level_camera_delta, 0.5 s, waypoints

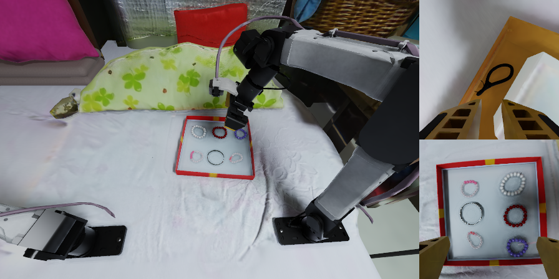R 71 369 398, -42 91 4, 10 1 99, 93. L -866 470 206, -41 88 25, 51 -1 86, 19. Camera 542, 3 78 62, 100 -4 0

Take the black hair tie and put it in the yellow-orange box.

R500501500500500500501 L500467500502500506503
